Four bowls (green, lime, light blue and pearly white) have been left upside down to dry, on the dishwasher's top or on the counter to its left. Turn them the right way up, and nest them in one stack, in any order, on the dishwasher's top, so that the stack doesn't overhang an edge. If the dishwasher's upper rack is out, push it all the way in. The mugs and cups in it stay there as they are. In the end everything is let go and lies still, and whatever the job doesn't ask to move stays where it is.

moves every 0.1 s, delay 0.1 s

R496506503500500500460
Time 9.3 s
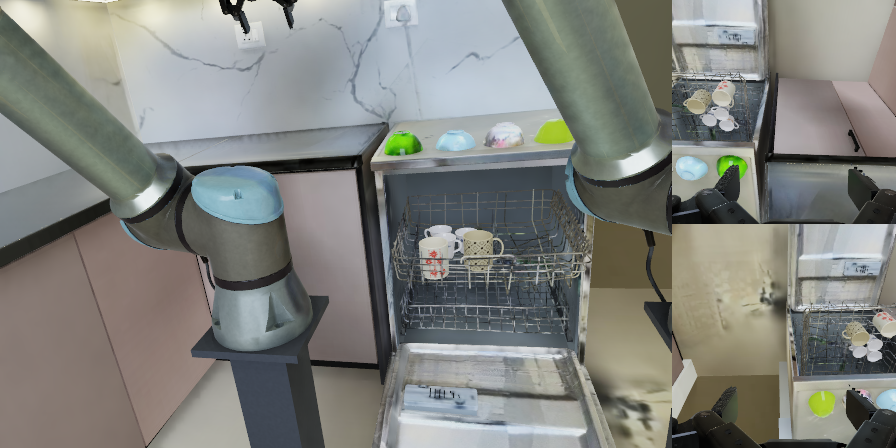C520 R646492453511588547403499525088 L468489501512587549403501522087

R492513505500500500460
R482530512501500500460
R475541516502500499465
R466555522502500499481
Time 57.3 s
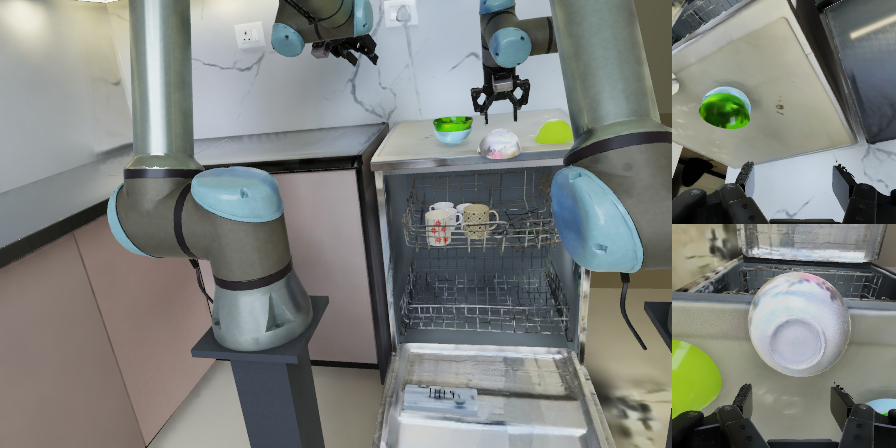C520 R600557563517585550402512514067 L518511585552564557427500568066

R490491459524475472500
R490491461524478472500
R491496466523481470500
R492501469523482468500
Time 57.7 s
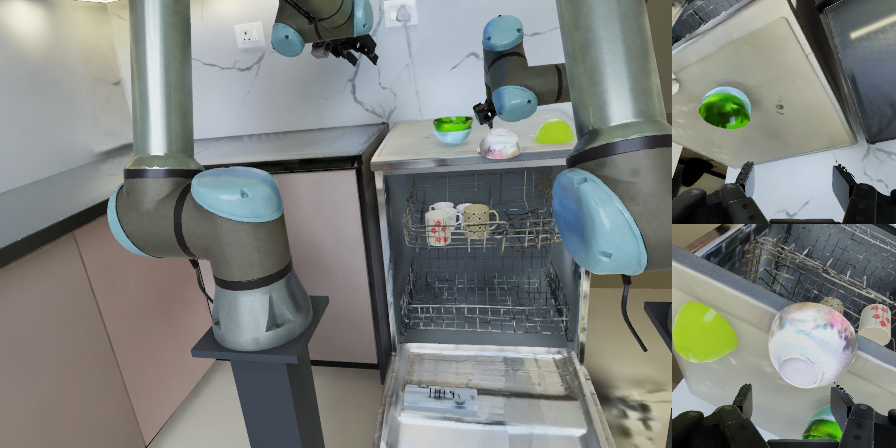C520 R597554550524561576409541495067 L518511585552564557427500568066

R494511476521486467500
R495515480520488467500
R495520483521492465500
R495522482522493461500
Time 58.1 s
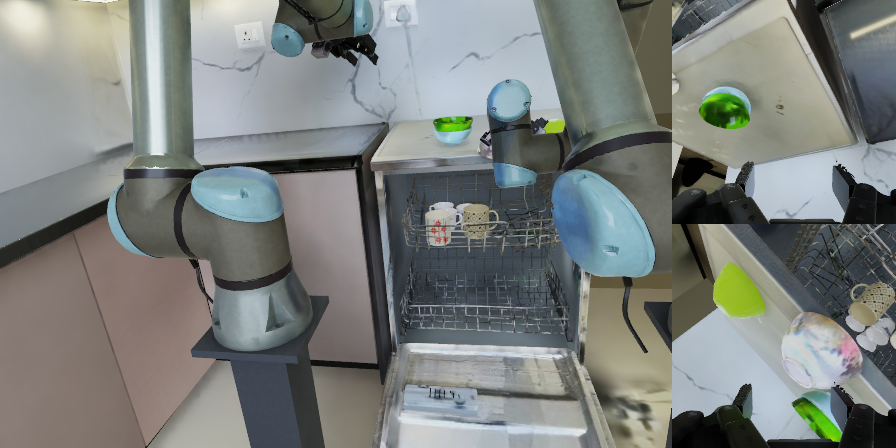C520 R595557542527527593434575497067 L518511585552564557427500568066

R495526487523497461500
R497529492522499462500
R500536501522503464500
R501540505521505464500
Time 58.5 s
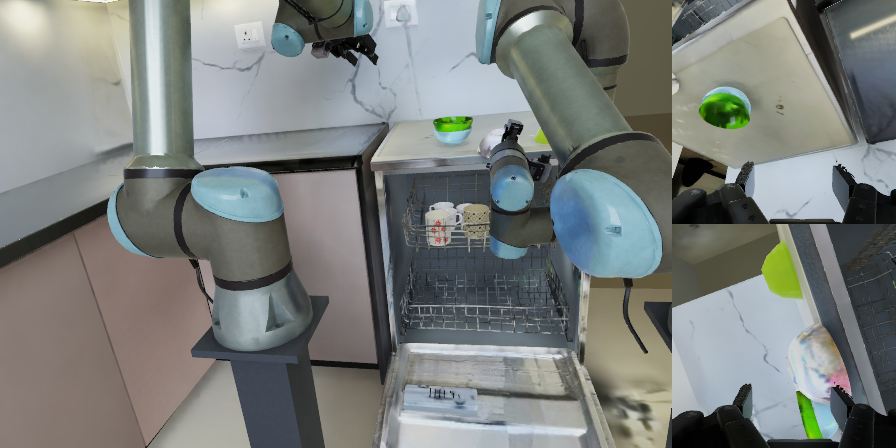C520 R594566537526486595477595521067 L518511585552564557427500568066

R502534506516506473500
R501523503511504482500
R500510502505502492500
R500505501502501497500
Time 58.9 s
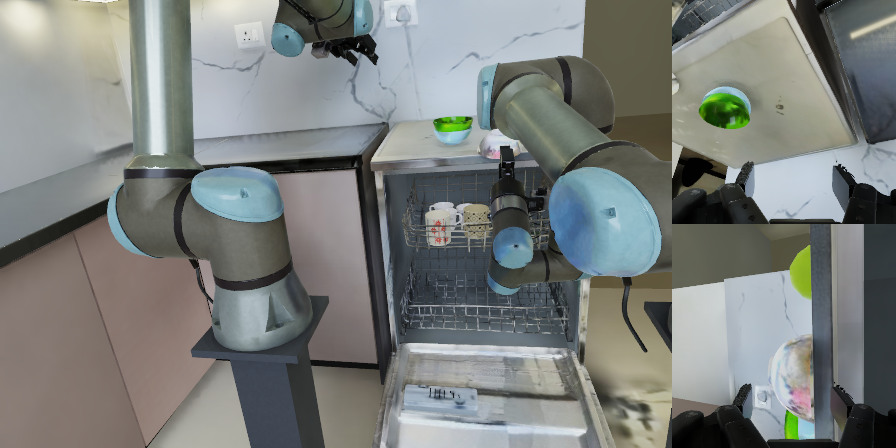C520 R594576539523459588510591540067 L518511585552564557427500568066

hold
hold
hold
hold
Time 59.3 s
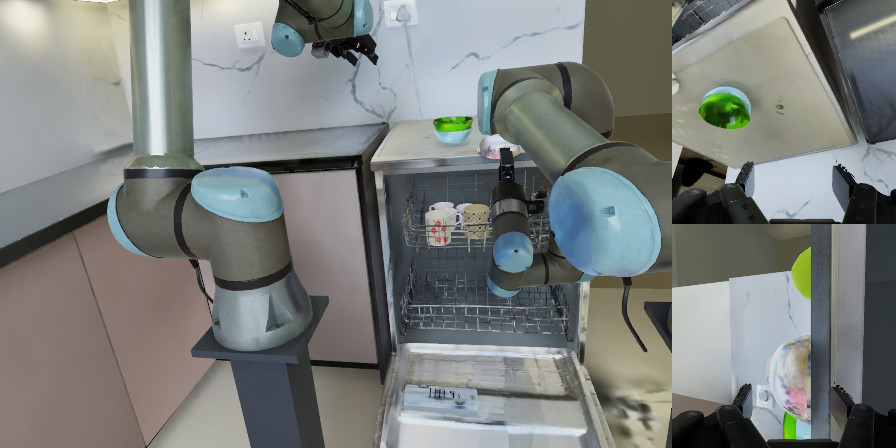C520 R594577539523459588510591540067 L518511585552564557427500568066

R501499504500500500480
R502497508500500500480
R503494514500500500481
R504491518
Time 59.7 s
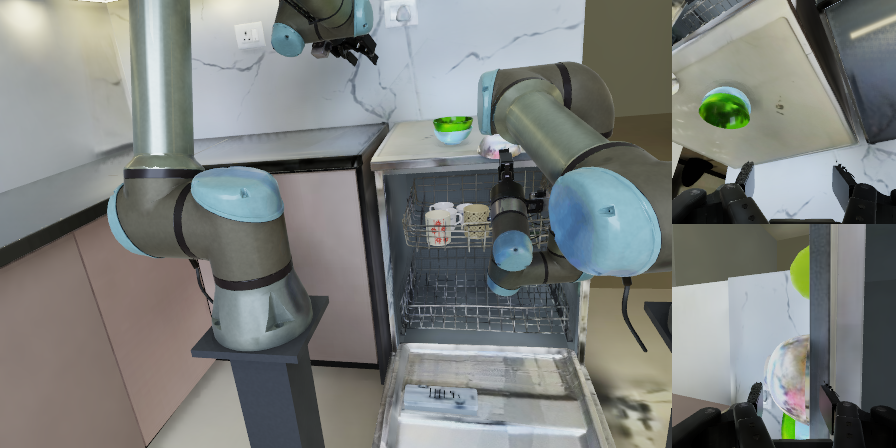C520 R594576541523459588510591540048 L518511585552564557427500568066

R505489519
R505489518
R504485512
R503480508
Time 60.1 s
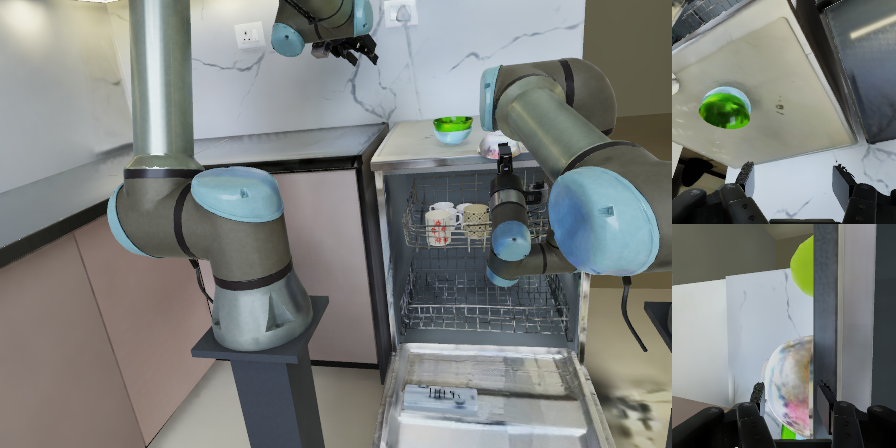C520 R596573547523459588510591539046 L518511585552564557427500568066

R502475503
R501474502
R500474500
R500475500
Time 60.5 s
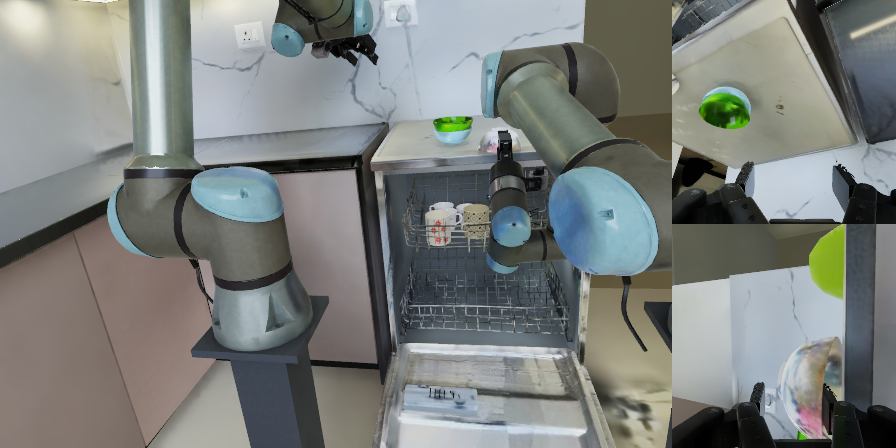C520 R596565548523459588510591540046 L518511585552564557427500568066

R500475500
R500474500
R500478500
R500482500
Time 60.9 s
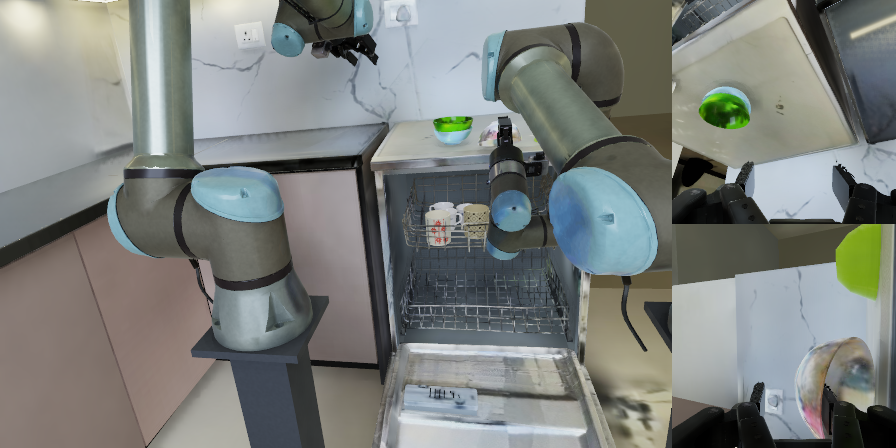C520 R596557548523459588510591540046 L518511585552564557427500568066

R500490500
R500494500
hold
hold
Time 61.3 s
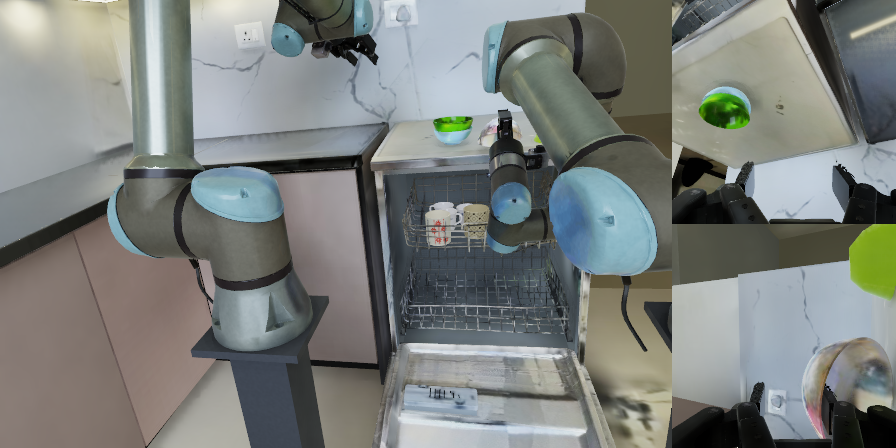C520 R596554548523459588510591540046 L518511585552564557427500568066

R500498500500500500460
R500499500500500500460
R500499500500500500460
R500500500500500500471
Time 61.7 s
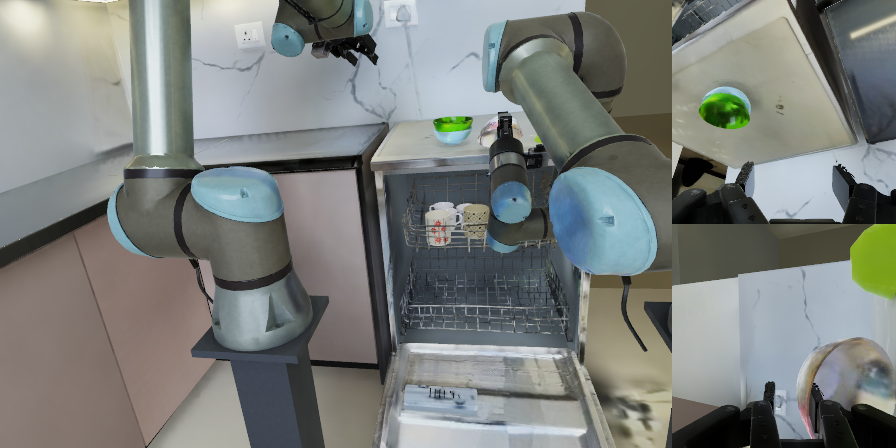C520 R596553548523459588510591540021 L518511585552564557427500568066

R500499500500500500487
R500499500500500500494
R500499500500500500494
R500499500500500500494
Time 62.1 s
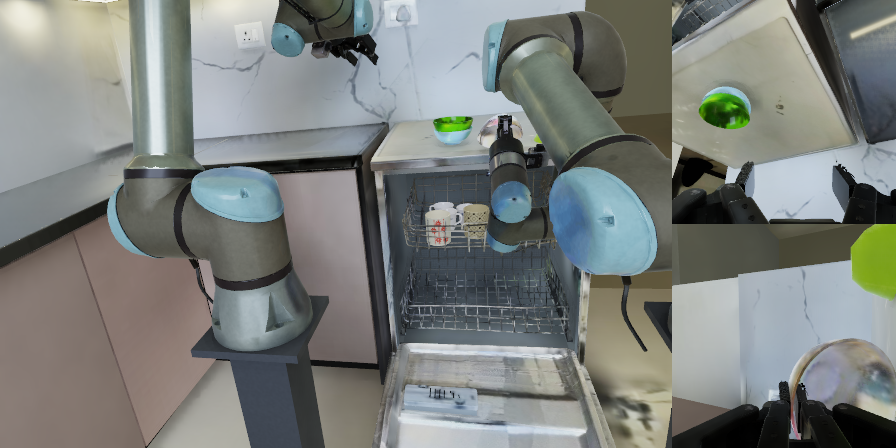C520 R596553548523459588510591539007 L518511585552564557427500568066

R501496503499498502494
R502493507498497504494
R504484514496494510494
R505477519494493513494
R504472523490489522494
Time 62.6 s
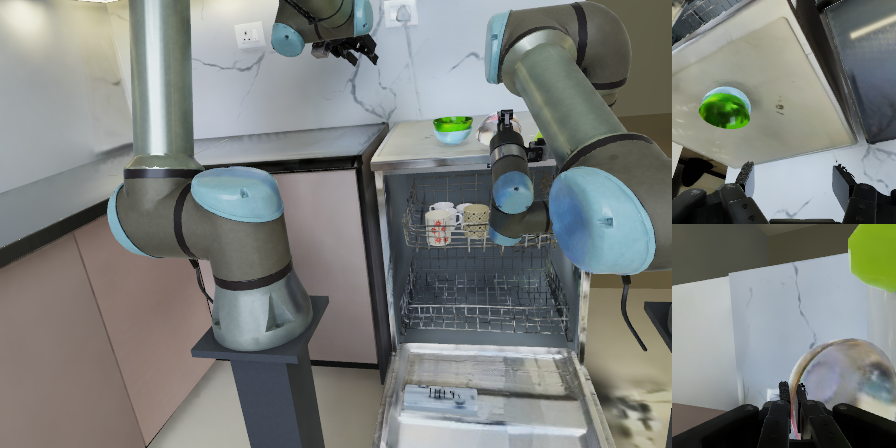C520 R597548553521466592498594535007 L518511585552564557427500568066

R503474525487488527494
R500481523484488533494
R498487520483489535494
R495494518481491539494
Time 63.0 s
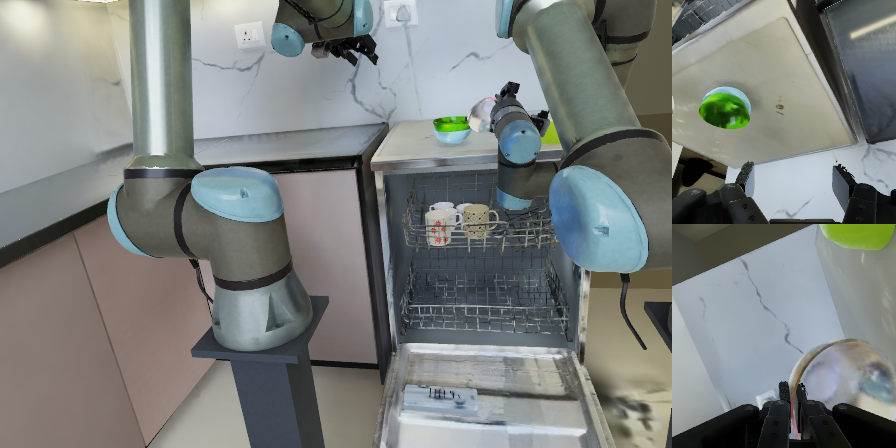C520 R597542560517487598464592518007 L518511585552564557427500568066

R494496517480492541494
R493497517478496542494
R493497517476499542494
R493496516476503540494
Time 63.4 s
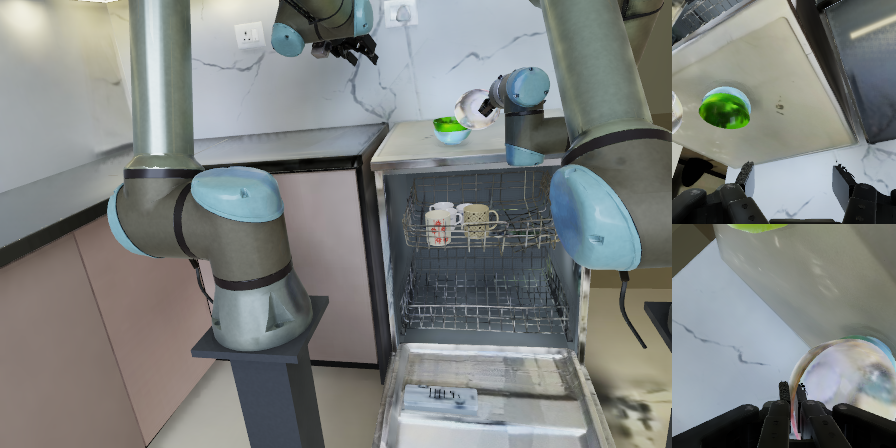C520 R595541567505524597419557490007 L518511585552564557427500568066

R494496516476505537494
R494496516475508536494
R494496517473511537494
R494495517471515536494
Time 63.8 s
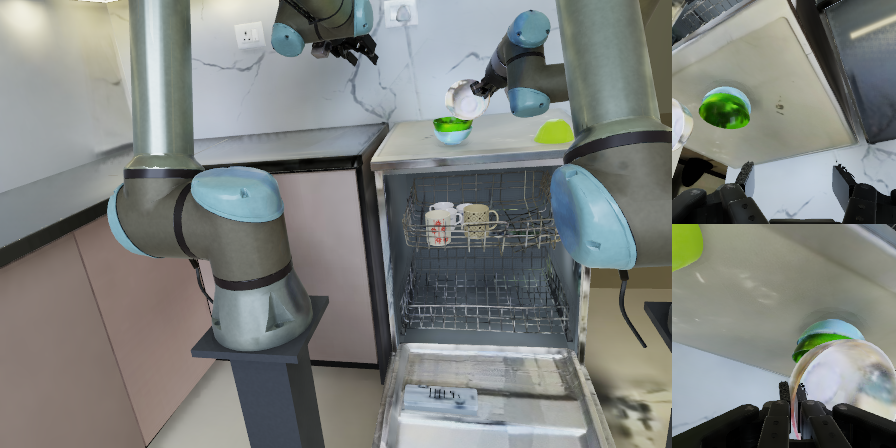C520 R592540573494554584401509487006 L518511585552564557427500568066

R494495516470517534494
R493497516470518530494
R493499517471519527494
R492507520469522524494
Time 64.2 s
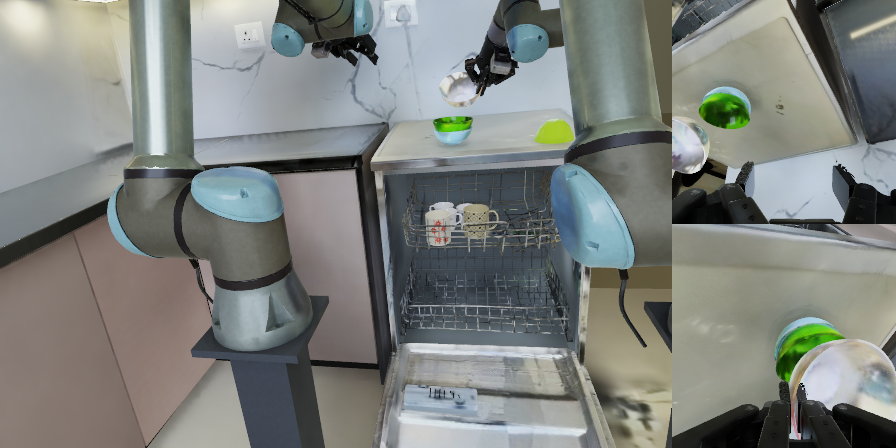C520 R590539578485576564404473510006 L518511585552564557427500568066

R491509522467524523494
R491512521469523518494
R492511519473520515494
R494510513481515509494
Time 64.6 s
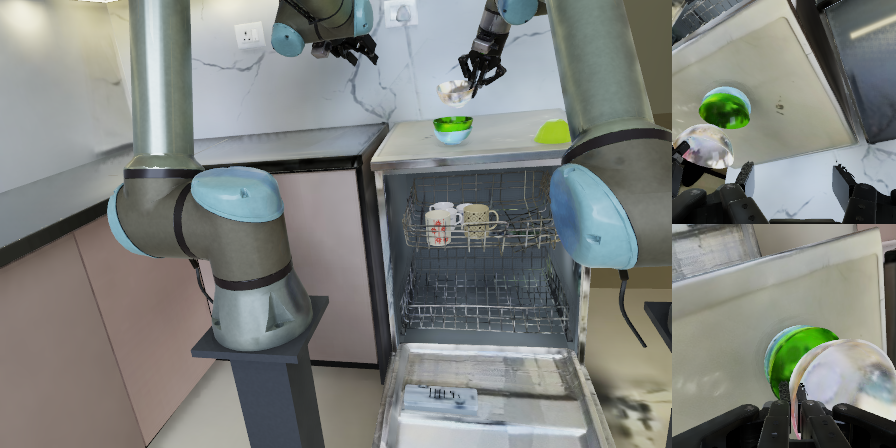C520 R587541585477590536422461549006 L518511585552564557427500568066

R496507510486511506494
R498505504494505502494
R499503503497502501494
R500503500
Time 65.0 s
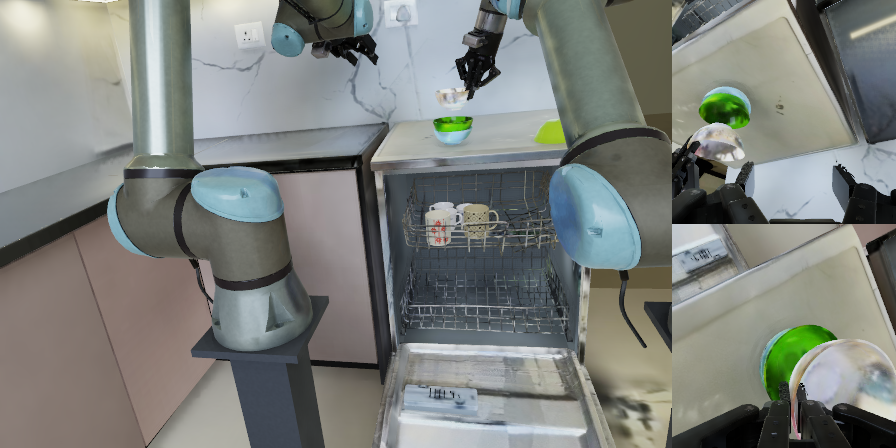C520 R586544588475594524432465564006 L518511585552564557427500568066

hold
hold
R500502500
R500502500
hold
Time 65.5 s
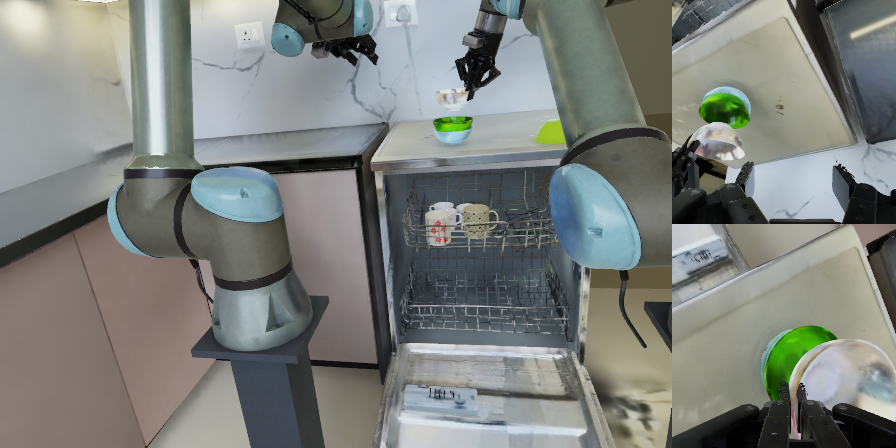C520 R586543588474594524432465564006 L518511585552564557427500568066

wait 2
R500506501501498499494
R499511501501497498494
R499520501501494497494
R497525502500493497494
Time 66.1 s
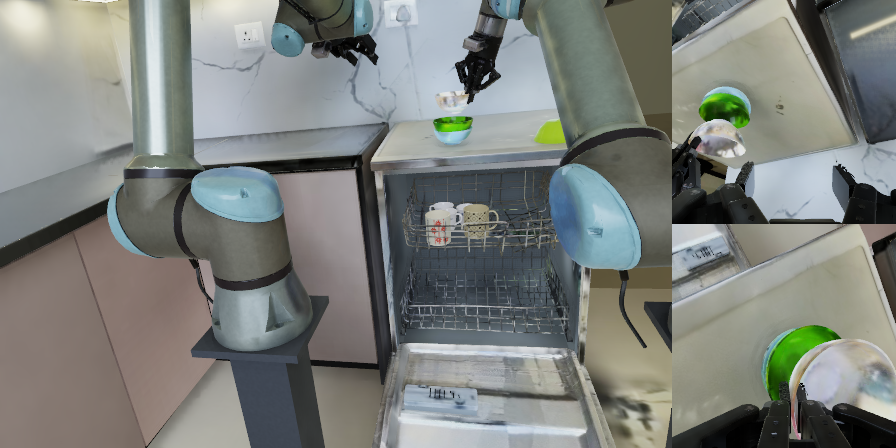C520 R585546589475594524430465562006 L518511585552564557427500568066

R498525501500494497494
R499519501500497498494
R500511500
R500507501
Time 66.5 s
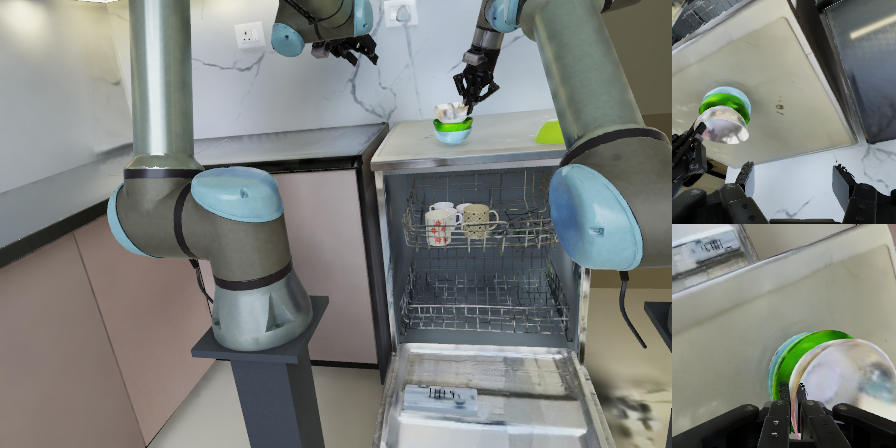C520 R585553589477594523425467558006 L518511585552564557427500568066

R500505500
R500503500
hold
hold
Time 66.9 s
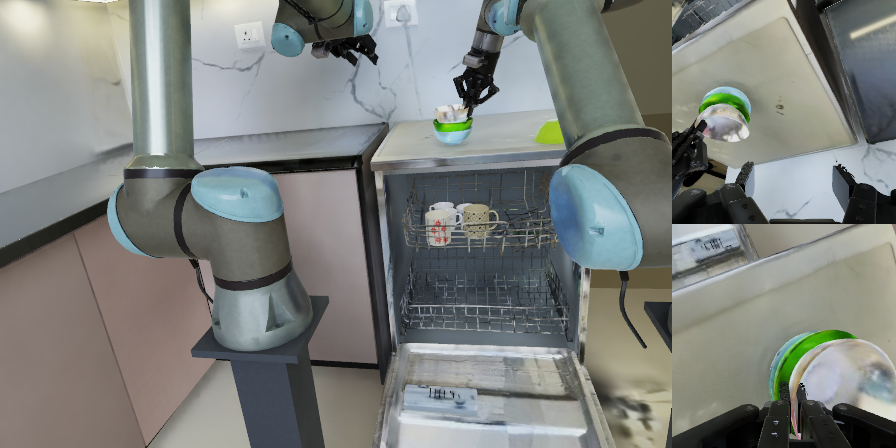C520 R585555589477594523425467558006 L518511585552564557427500568066

hold
R500501500500499500540
R500501500500499500540
R499500500500500500540
R500500500500500500540
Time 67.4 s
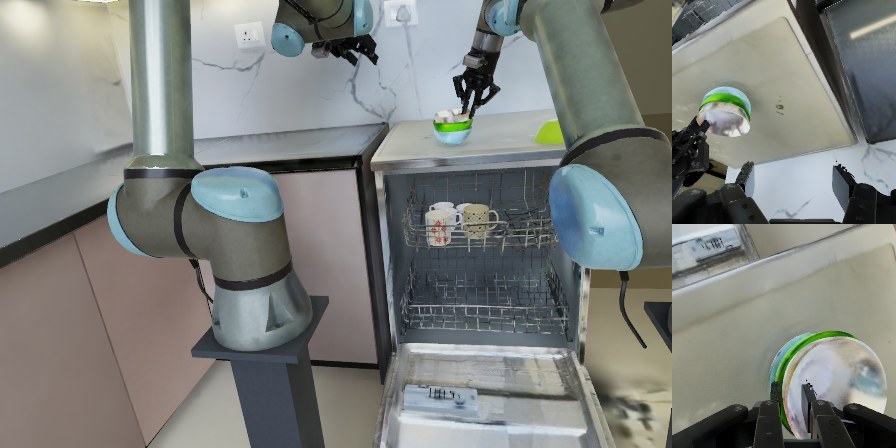C520 R585555589476594523425467557026 L518511585552564557427500568066

R501495499500500500534
R502490498500500500522
R505474494500500500508
R508460493
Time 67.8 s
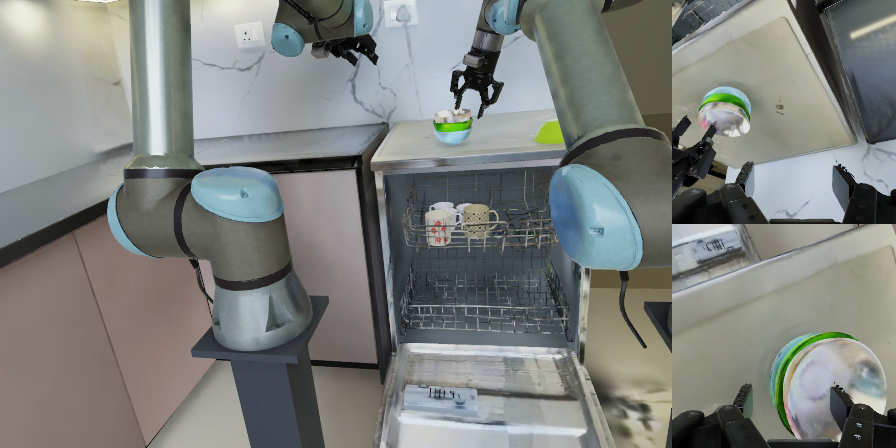C520 R585553588476595523425468557066 L518511585552564557427500568066

R508459493
R507467495
R504482497
R502490499
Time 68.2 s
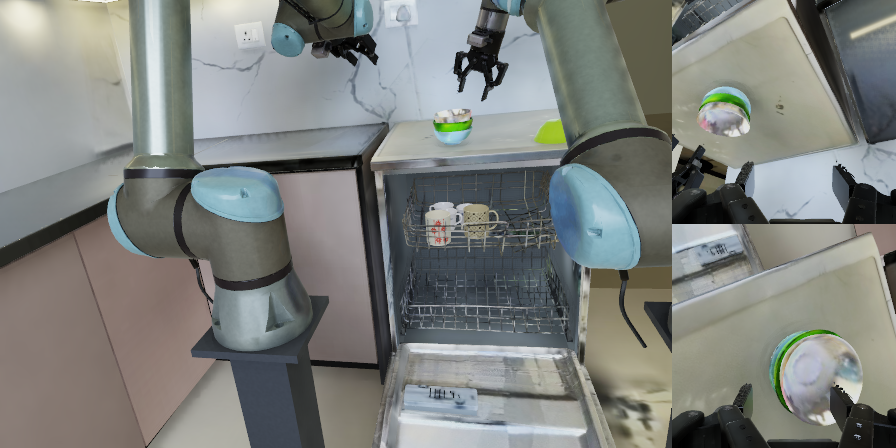C520 R588541586477595523424468557066 L518511585552564557427500568066

R500497500
R500497500
R500498500
R500498500
R500498500
R500498500
R500498500
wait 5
R508502499500499499500
R516505499501498497500
R533511497502494493500
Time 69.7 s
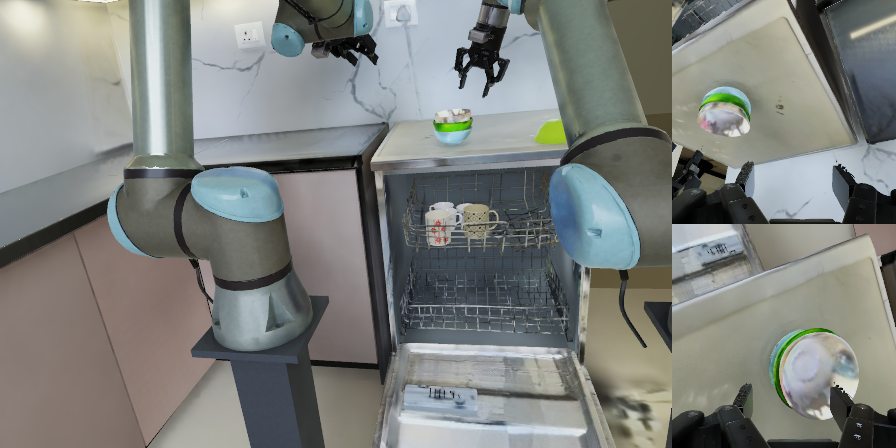C520 R589540586477595523424468556066 L518511585552564557427500568066

R544515497502492491500
R561520495502488487500
R571523494502487485500
R577526493502485484500
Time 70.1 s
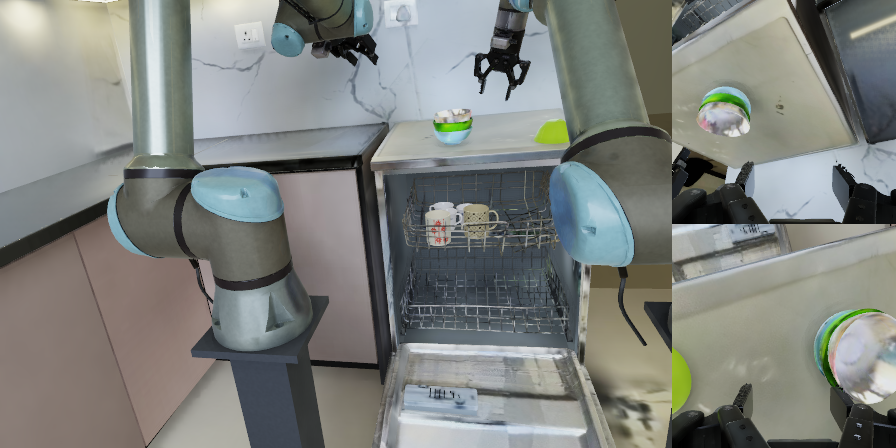C520 R606546585486596523415476547066 L518511585552564557427500568066

R577525493501486484500
R568522494500487486500
R559519495500489487500
R541515497500492492500
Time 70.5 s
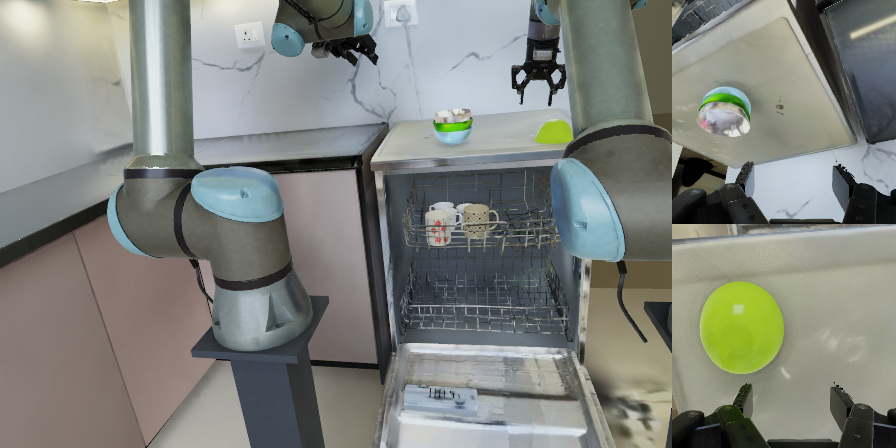C520 R632553582501597524405493531066 L518511585552564557427500568066

R529514497500495494500
R514509498499498497500
R506507499
R501503500
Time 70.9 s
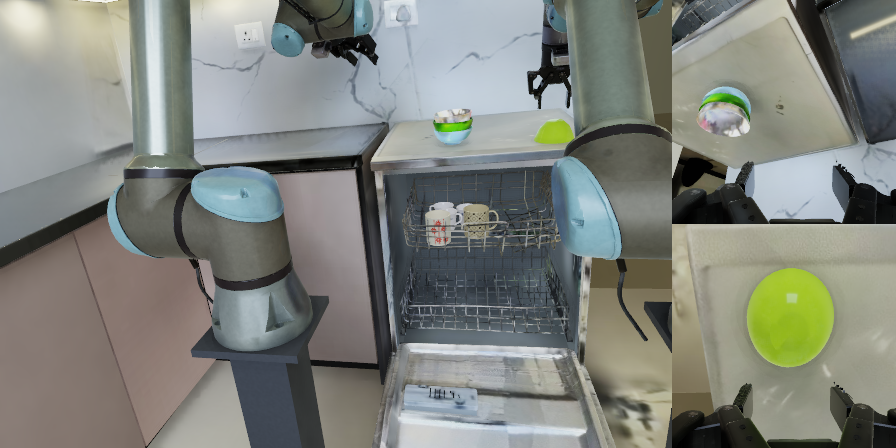C520 R642556582506597524403500525066 L518511585552564557427500568066

R500504500
R500503500
R500503500
R500503500
R500504500
R500504500
R500503500
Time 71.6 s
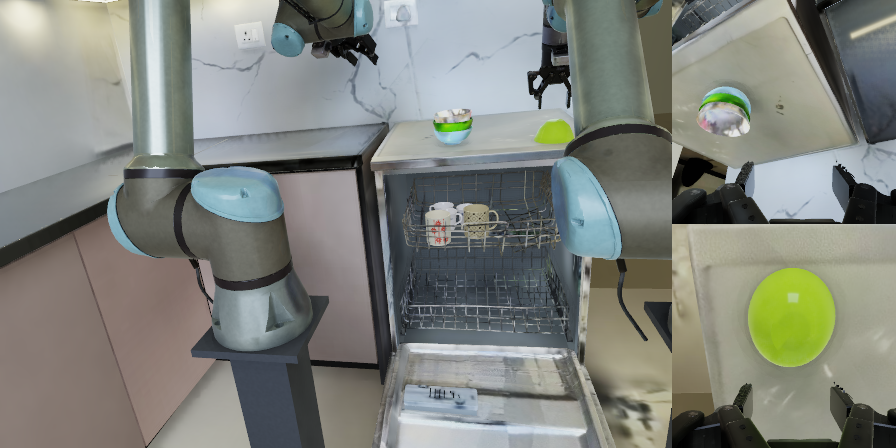C520 R642557582506597524403500525066 L518511585552564557427500568066

hold
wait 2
R500509502
R500517505
R500532506
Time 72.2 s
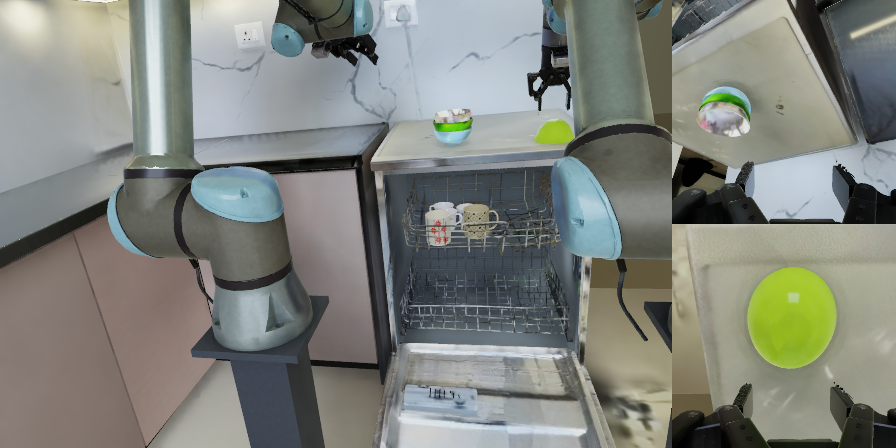C520 R642559582506597524403500525066 L518511585552564557427500568066

R499540506
R498533497
R496521489
R494508477
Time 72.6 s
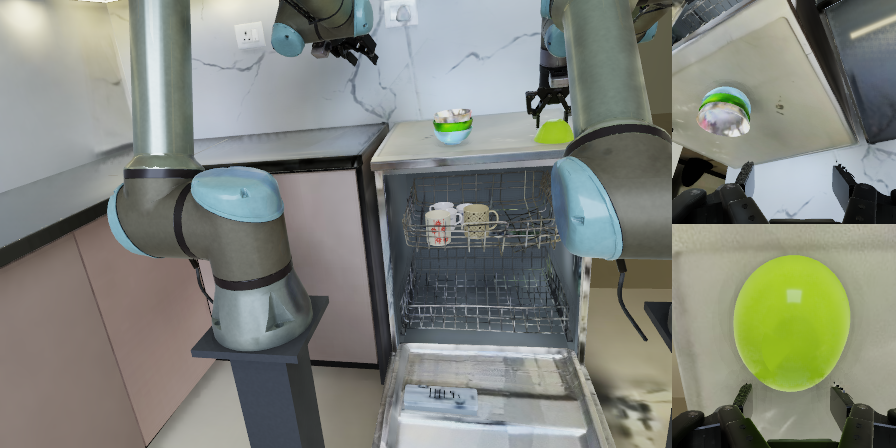C520 R641571583506597524403500525066 L518511585552564557427500568066

R494500473
R493498468
R493497468
R493497471
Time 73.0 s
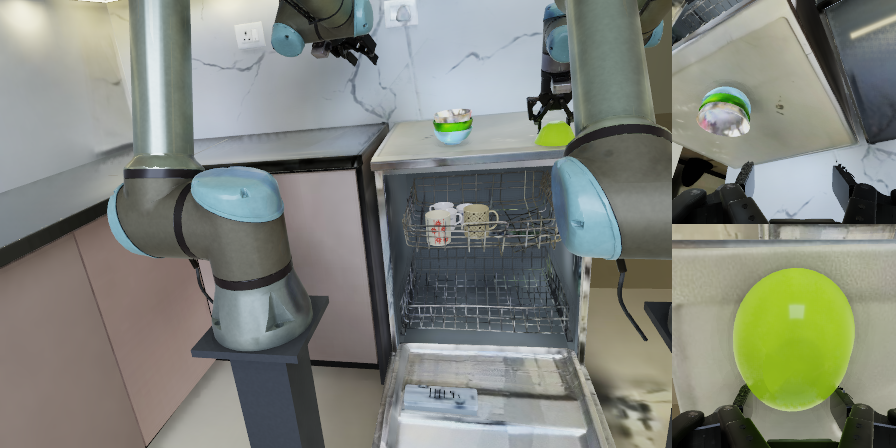C520 R639572573506597523403500525066 L518511585552564557427500568066

R494498474
R496498480
R497498483
R498498489
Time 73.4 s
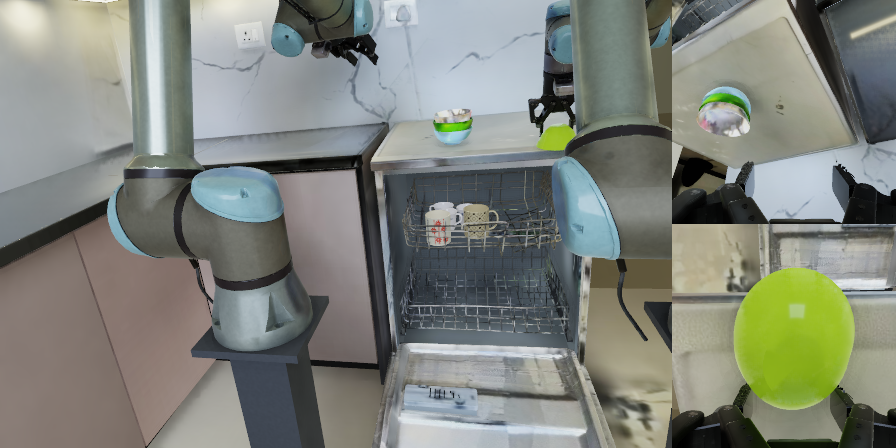C520 R637572564506597523403500525066 L518511585552564557427500568066

R499498491
R500498496
R500498498
R501498500
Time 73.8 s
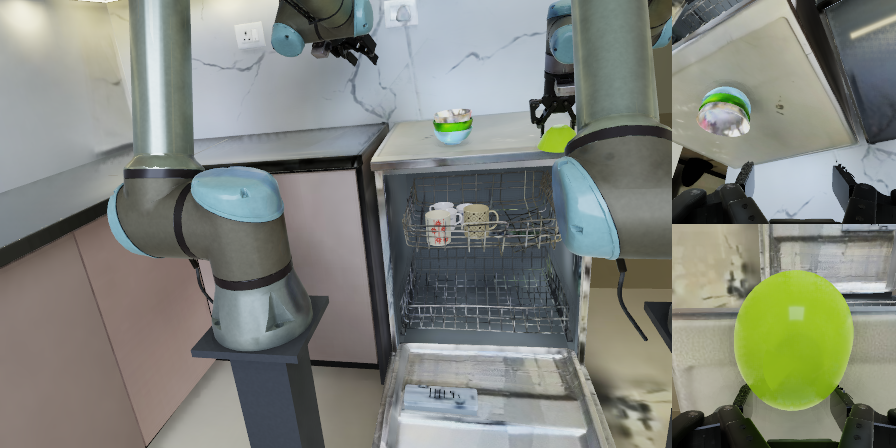C520 R636572561506597523403500525066 L518511585552564557427500568066

R501498500
R501498500
R500498500
hold
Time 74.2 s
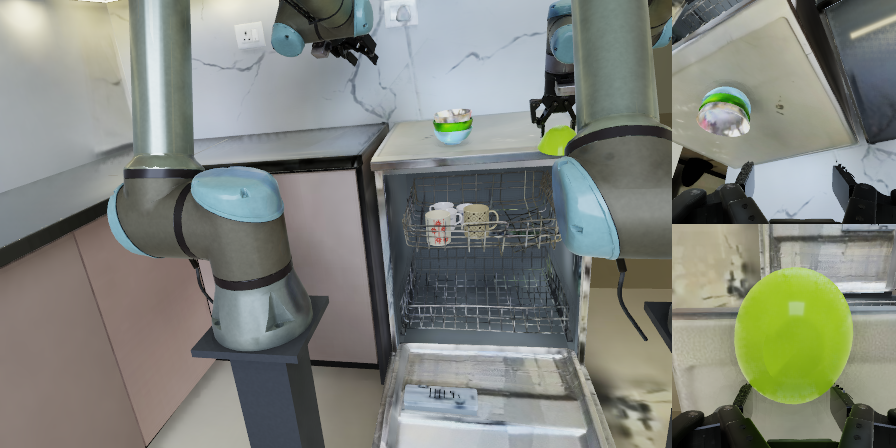C520 R636572561506597524403500525066 L518511585552564557427500568066

hold
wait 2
R500490501
R501480503501499500500
R499466497507493496500
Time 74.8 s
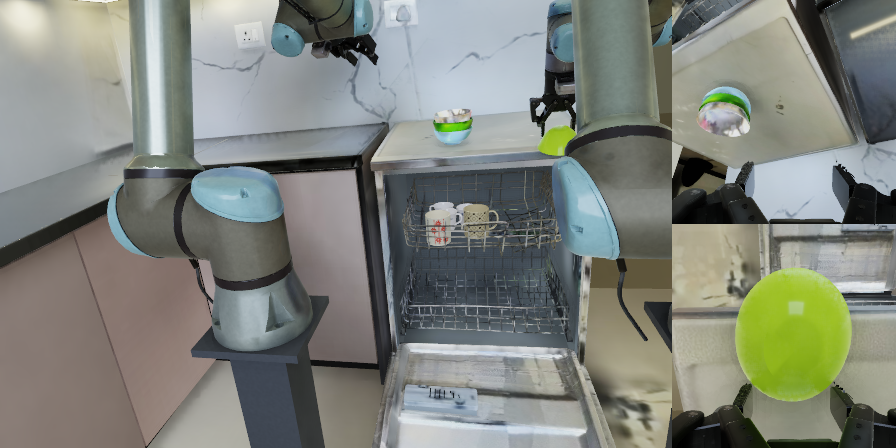C520 R636570562506597524403500525066 L518511585552564557427500568066

R497461489513487492500
R493470474522480485500
R491483466526476481500
R489492459528474476500
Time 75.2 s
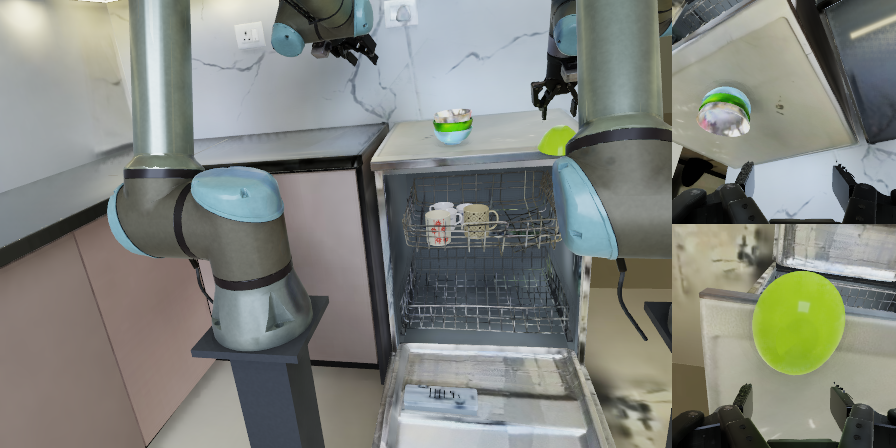C520 R634558555513587548401512505066 L518511585552564557427500568066

R490490460527475474500
R490493460527478471500
R490495461527480469500
R492503468526484467500
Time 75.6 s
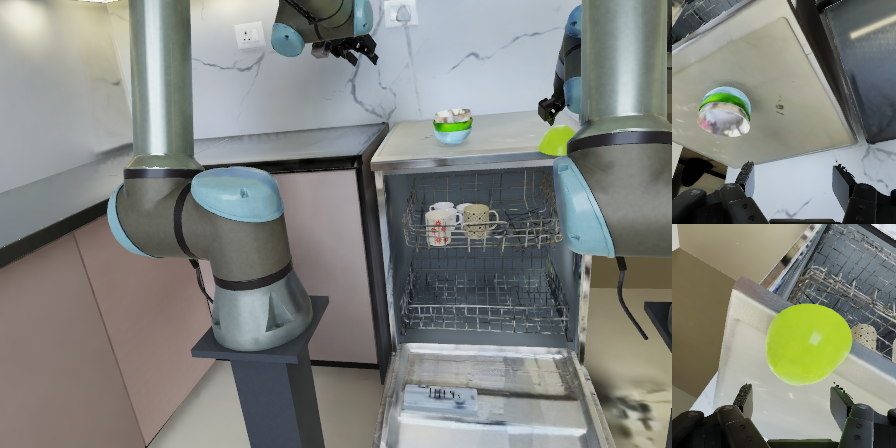C520 R631555542520562576411543488066 L518511585552564557427500568066

R494510475524486468500
R496518480523490467500
R496520481523492465500
R496525483524496462500
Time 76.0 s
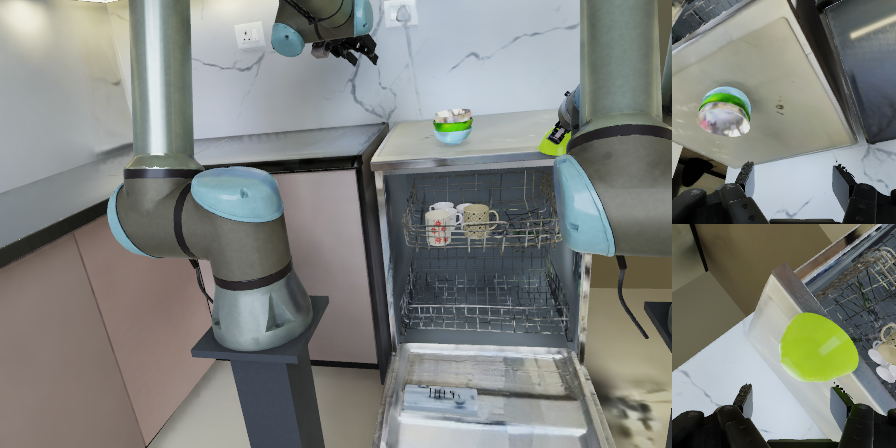C520 R628559532525521595443582497066 L518511585552564557427500568066

R497527486525498460500
R498537493526502459500
R500544499527505459500
R501539503521506469500
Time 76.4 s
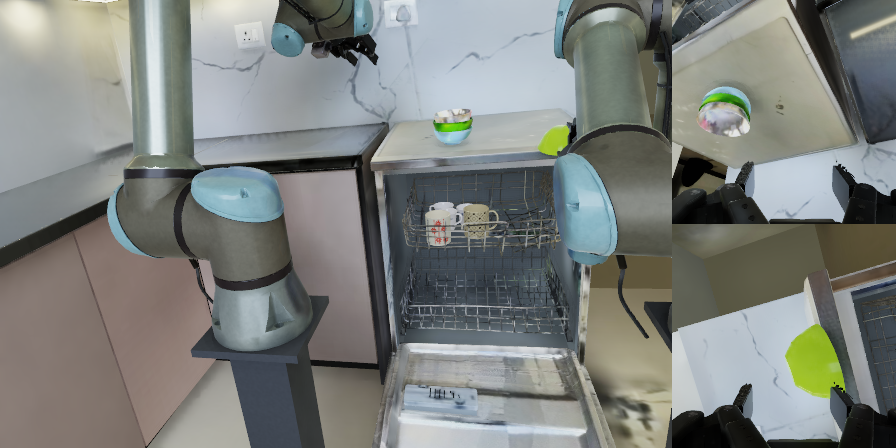C520 R627568529525481595484596523066 L518511585552564557427500568066

R501529502515505479500
R501513501506503491500
R500507500503501496500
hold
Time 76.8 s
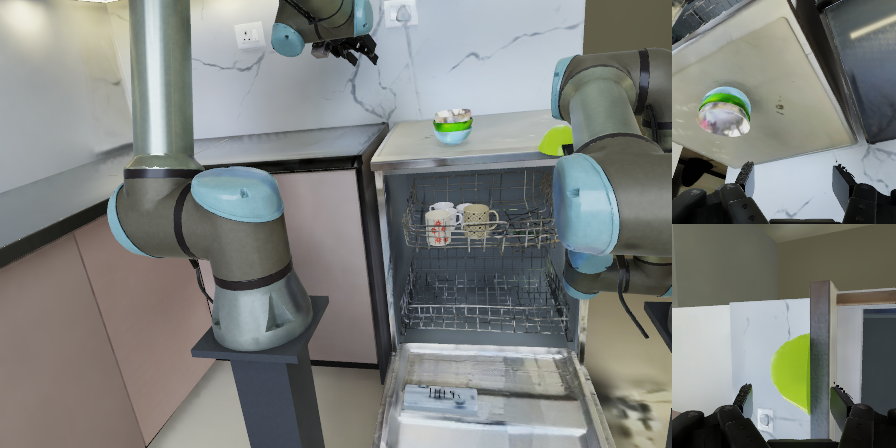C520 R628577529522459588510591540066 L518511585552564557427500568066

hold
hold
hold
R501500504500501500480
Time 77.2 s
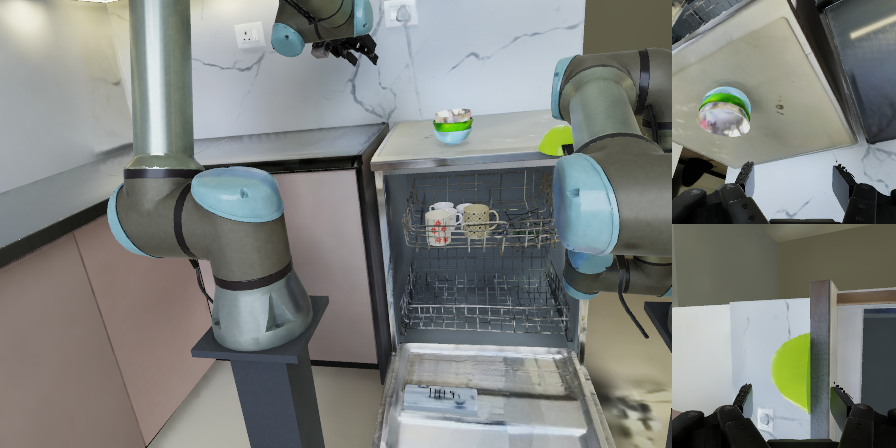C520 R627577529522459589510591540066 L518511585552564557427500568066

R502498508500501500480
R503495515499500500481
R504492518
R504490520
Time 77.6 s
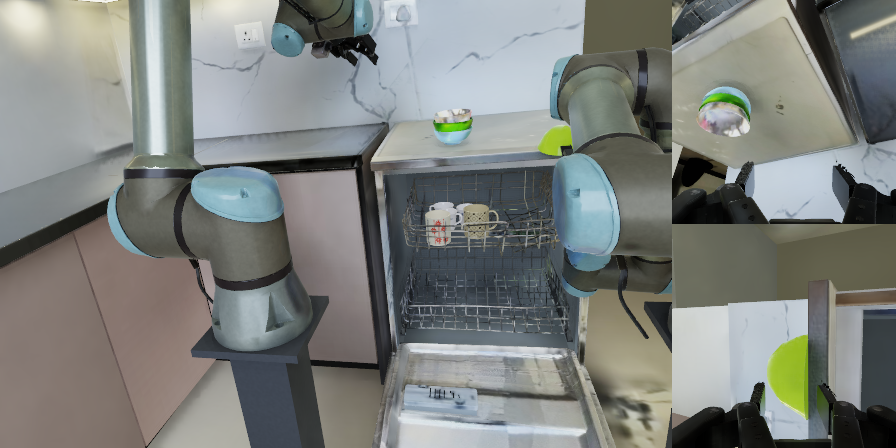C520 R628576533522460589510591539046 L518511585552564557427500568066

R504490518
R502486513
R502481508
R501476503
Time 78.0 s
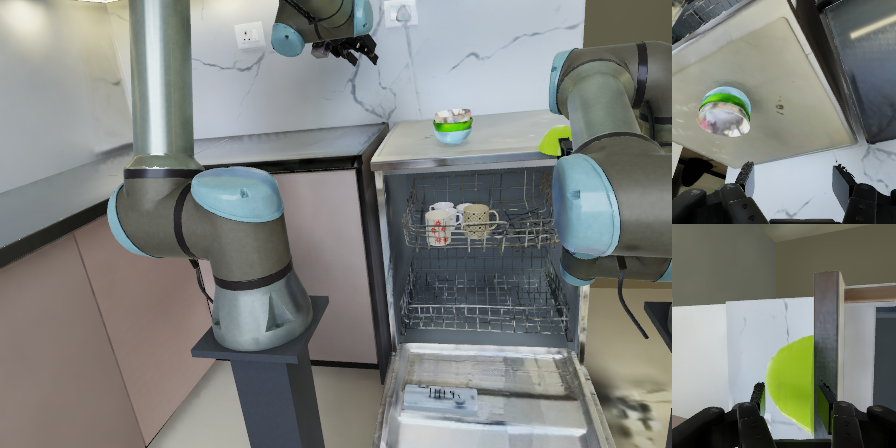C520 R630572538522460589510591539046 L518511585552564557427500568066

R500474501
R500474500
R500475501
R500476500
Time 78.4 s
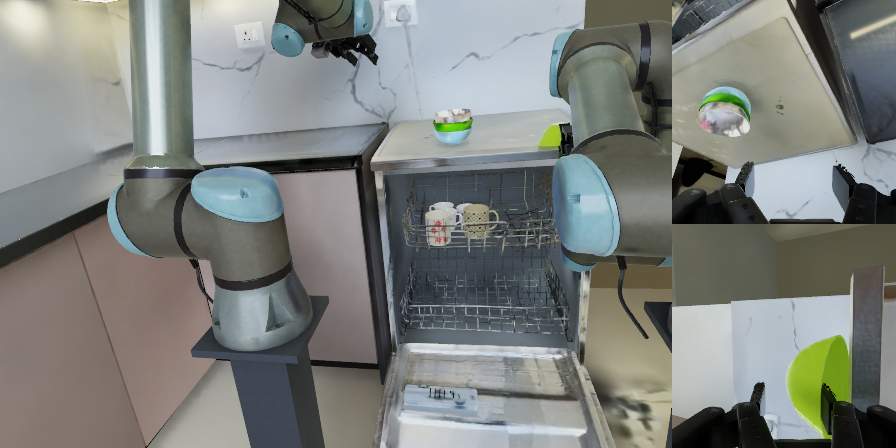C520 R630563539522460589510591539046 L518511585552564557427500568066

R500474500
R499478500
R500481501
R500490500
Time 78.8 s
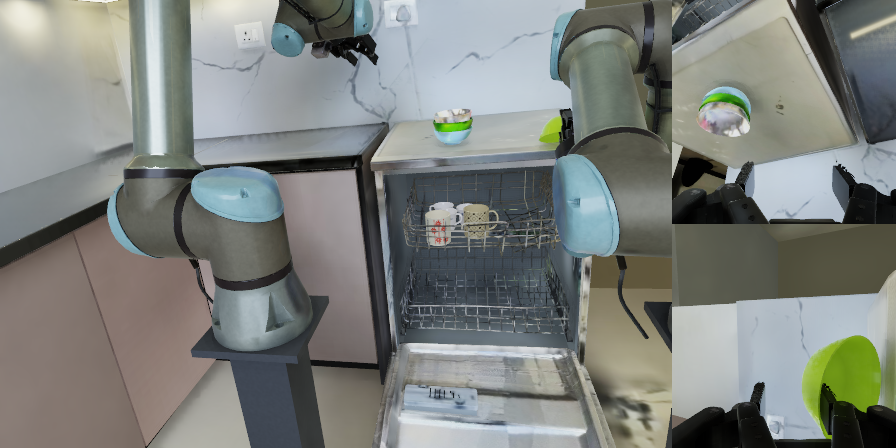C520 R630556539522460589510591539046 L518511585552564557427500568066

R500495500
hold
hold
hold
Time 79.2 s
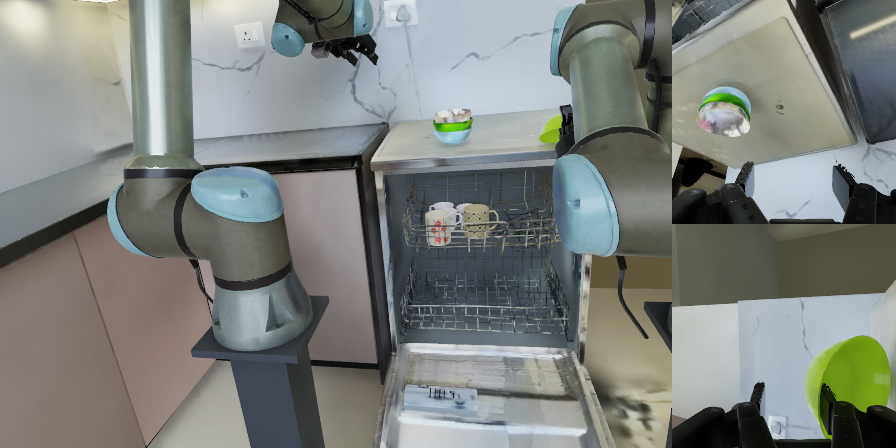C520 R630554539522460589510591539046 L518511585552564557427500568066

R500499500500500500460
R499499500500500500460
R500499500500500500460
R500499500500500500472
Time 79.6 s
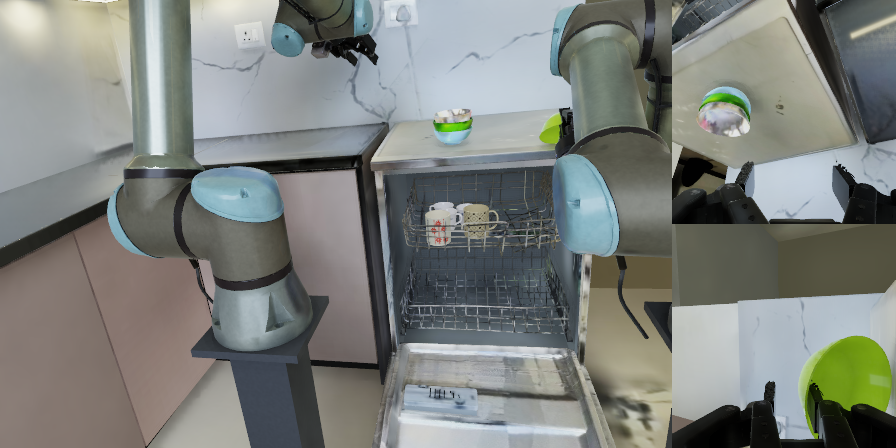C520 R630554539522460589510591539021 L518511585552564557427500568066

R500499500500500500488
R500498500500500500495
R500498500500500500495
R500499500500500500495
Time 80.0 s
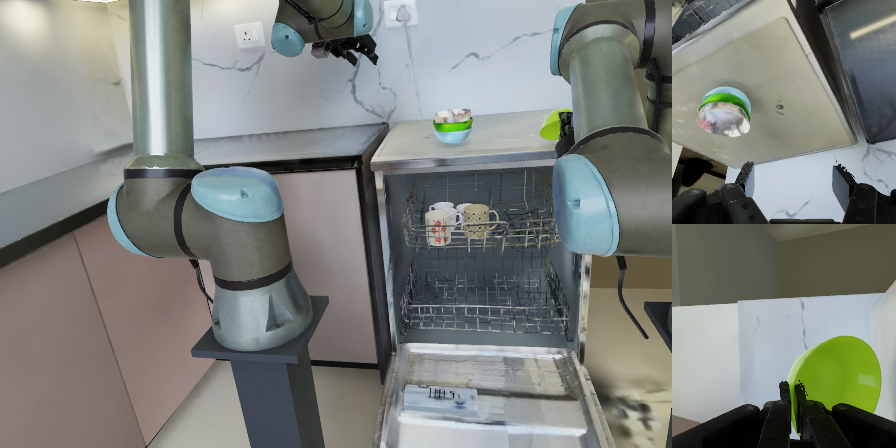C520 R630554539522460589510591539006 L518511585552564557427500568066

R501497504499499502495
R501494507498498505495
R501487515495494511495
R500483519493491515495
